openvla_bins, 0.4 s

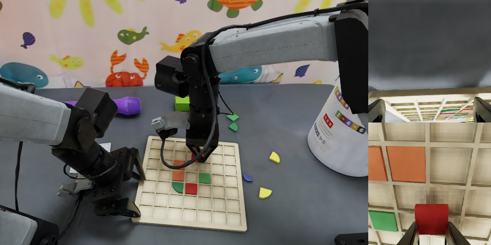R 39 72 630, 0 80 60, 6 -60 80, 24. L -96 145 556, 47 61 63, 3 -73 68, 80. Camera 521, 6 -71 -70

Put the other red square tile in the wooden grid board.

123 127 132 128 128 128 49 128 128 128 128 128 128 209
